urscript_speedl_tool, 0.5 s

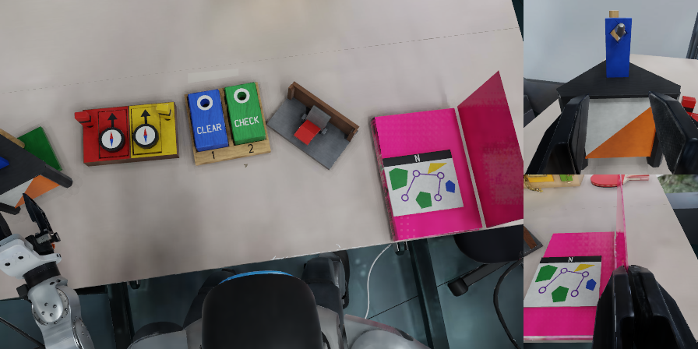R 413 748 111, -14 35 93, 99 5 13, 2. L -385 754 125, -47 -3 88, 88 -1 47, 43. Camera 921, 0 97 23, 100 0 0

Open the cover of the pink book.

speedl(in_tool([-0.001, -0.002, 0.000, 0.03, 0.00, -0.01]), a=5) # right
rq_move(124) # right
speedl(in_tool([0.000, 0.000, 0.000, 0.00, 0.00, 0.00]), a=5) # left
rq_move(122) # left
